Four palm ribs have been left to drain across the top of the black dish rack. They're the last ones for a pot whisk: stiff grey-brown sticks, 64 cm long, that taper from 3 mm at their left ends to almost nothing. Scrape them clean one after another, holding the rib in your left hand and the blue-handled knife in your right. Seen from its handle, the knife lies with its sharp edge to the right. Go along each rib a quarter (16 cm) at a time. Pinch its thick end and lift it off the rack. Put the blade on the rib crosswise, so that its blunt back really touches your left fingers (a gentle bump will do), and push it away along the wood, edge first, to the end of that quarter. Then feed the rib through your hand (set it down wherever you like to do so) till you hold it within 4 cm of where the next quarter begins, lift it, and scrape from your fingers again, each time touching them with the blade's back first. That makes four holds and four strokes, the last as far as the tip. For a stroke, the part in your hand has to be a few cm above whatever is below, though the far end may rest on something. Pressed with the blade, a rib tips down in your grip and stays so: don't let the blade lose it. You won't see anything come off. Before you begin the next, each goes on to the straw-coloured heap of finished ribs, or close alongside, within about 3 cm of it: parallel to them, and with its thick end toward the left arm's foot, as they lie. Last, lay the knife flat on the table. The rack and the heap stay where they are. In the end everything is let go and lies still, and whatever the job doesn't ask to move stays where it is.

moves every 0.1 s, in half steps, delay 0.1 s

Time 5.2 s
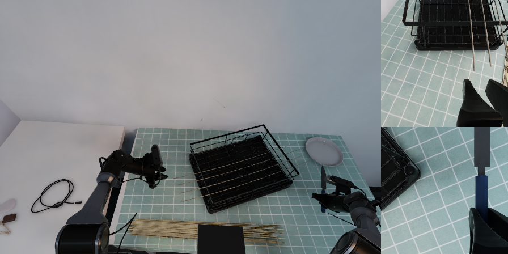C551 R641706321512593535592503462015 L476688342562576517526500404023

R465352488496490504490
R445372490496488504490
R411406494496482506490
R386428500497476508490
R356456504497472508490
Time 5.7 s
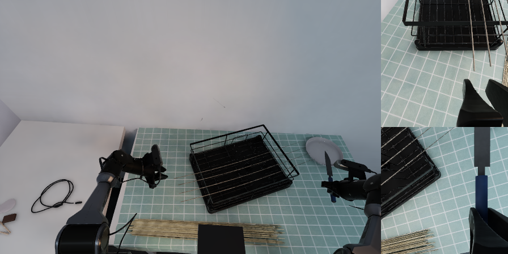C551 R632680322505594535596506472015 L476688342562576517526500404023

R340476505497472508490
R330488506499474508490
R328498504497474508490
R328502504497474508490
R328500508498476506490
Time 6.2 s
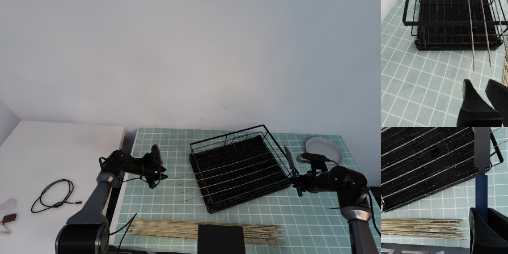C551 R598676325491594532599512495015 L476688342562576517526500404023

R330500510500476506490
R333498516501476508490
R333498522501476508490
R331498524503476508490
R333498524503476508490
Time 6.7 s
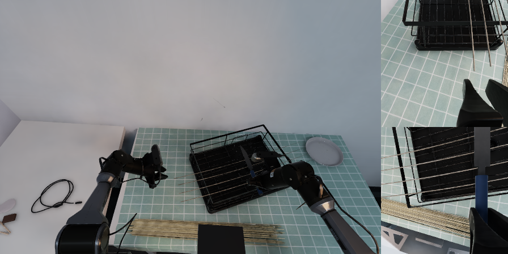C551 R561677327479594526597517515015 L476688342562576517526500404023

R335498523503476508490
R365496521503480508490
R393496517502484506490
R441494510504492504490
R474492508
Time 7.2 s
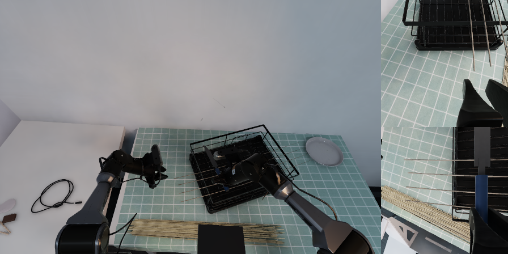C551 R532679331472593522593521531015 L476688342562576517526500404023

R494492504
R498490504
R498490504
R498490504
R498492504
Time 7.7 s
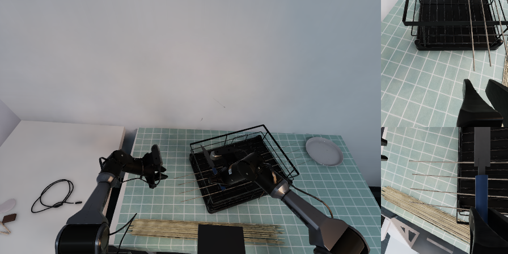C551 R530679331471593522592522531015 L476688342562576517526500404023

R500494504
R502496502
hold
hold
hold
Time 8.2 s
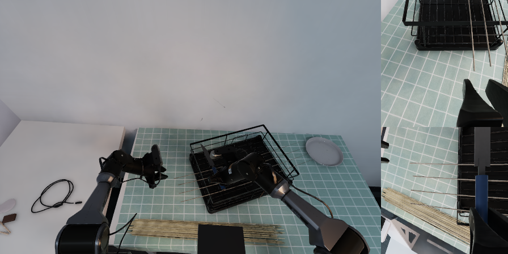C551 R530678332471593523593521531015 L476688342562576517526500404023

L522514500500502498500
L544528501502504494500
L560542502502504494500
L565548506502504494500
L553546508502502496495
L541544511502502498495
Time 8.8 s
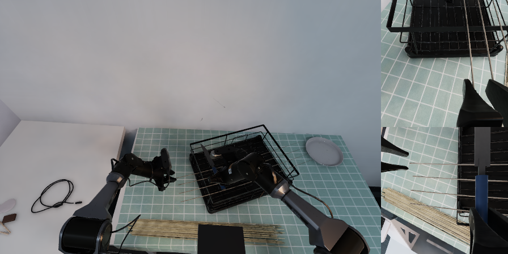C551 R530678332471593523593521531015 L486695341565574515524498403022

L523530508
L511518507
L502508504504500500495
L500504502502500500495
L500504502502500500494
